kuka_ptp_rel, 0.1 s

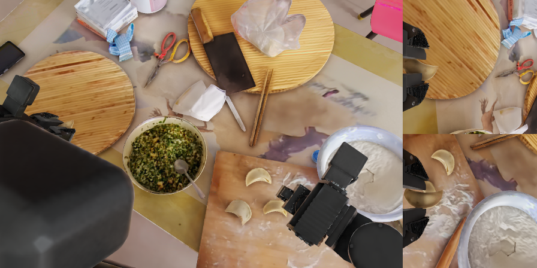R joints 17 -56 1 -130 -120 34 -73, 324 -285 148, 33 0 -94, -33 -94 -12, 27. L joints 22 61 0 -127 64 46 15, 367 293 108, 54 -20 -81, -36 -93 0, 20. Camera 52 -149 995, 40 11 -91, 28 -96 0

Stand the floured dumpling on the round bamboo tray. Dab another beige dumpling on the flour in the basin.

R: PTP_REL {A1 1.19, A2 1.81, A3 1.30, A4 -1.65, A5 2.35, A6 -1.44, A7 -0.94}
R: GRIP(25.2)
L: PTP_REL {A1 0.12, A2 0.40, A3 0.17, A4 1.60, A5 -0.78, A6 -0.94, A7 -1.85}
L: GRIP(18.1)
